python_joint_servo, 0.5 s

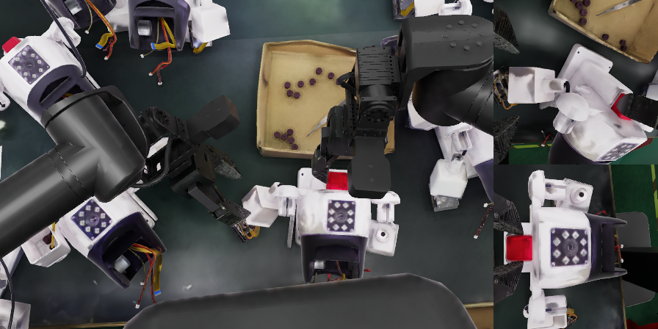R joints -49 -43 76 -92 22 -36 82, 274 -149 150, -34 4 -94, 12 99 0, 35. L joints -31 37 -64 -101 28 53 -45, 255 9 103, -30 -59 -75, -87 -16 47, 77. Camera 159 13 979, 18 -1 -98, -6 -100 0
right.servo_j([-0.852, -0.757, 1.335, -1.612, 0.381, -0.628, 1.427])
right.gripper.move(0.035)
left.servo_j([-0.548, 0.642, -1.110, -1.758, 0.495, 0.932, -0.785])
left.gripper.move(0.077)

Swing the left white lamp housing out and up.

right.gripper.move(0.023)
left.servo_j([-0.507, 0.547, -1.144, -1.658, 0.453, 0.882, -0.726])
left.gripper.move(0.071)
